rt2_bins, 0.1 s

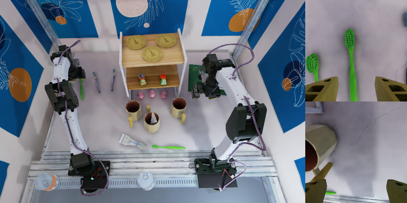R 310 -261 172, 4 8 -100, 2 -100 -8, 67. L 521 445 69, 21 4 -98, 20 -98 1, 39. Camera -164 -7 960, 50 0 -87, -2 -100 -1

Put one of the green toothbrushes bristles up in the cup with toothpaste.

0 132 123 127 126 125 134 71 128 128 128 127 128 128 147
